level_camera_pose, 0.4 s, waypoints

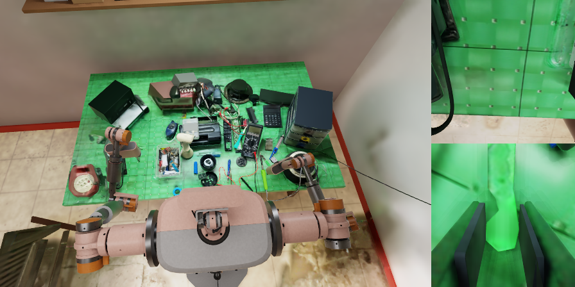R 326 1338 543, -17 94 31, 87 0 49, 19. L -456 1186 524, -1 100 0, 99 1 12, 78. Camera 1353, 0 88 47, 100 0 0
R581834386483594531587500549019 L386796381499600500599501512078

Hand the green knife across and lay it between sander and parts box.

R582830385487594532592500538000 L412796379507600493594496535065
